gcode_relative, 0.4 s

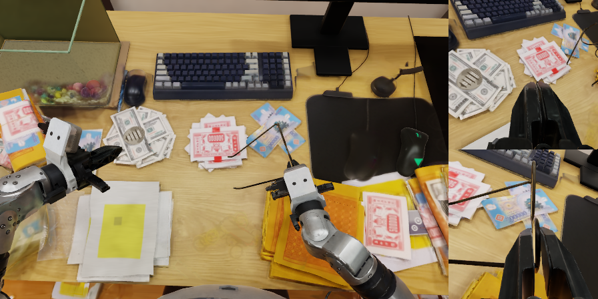R 295 -139 106, 90 14 -40, 27 -91 30, 6. L 280 210 196, 65 -55 -53, -49 -83 26, 0. Camera 80 0 701, 38 1 -92, 4 -100 0

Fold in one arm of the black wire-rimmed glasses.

T1 G91 G1 X7.8 Y3.0 Z8.3 A0.5 B-2.1 C0.0 S0.0
T2 G91 G1 X6.0 Y-9.7 Z-1.2 A-1.2 B0.0 C0.6 S0.0
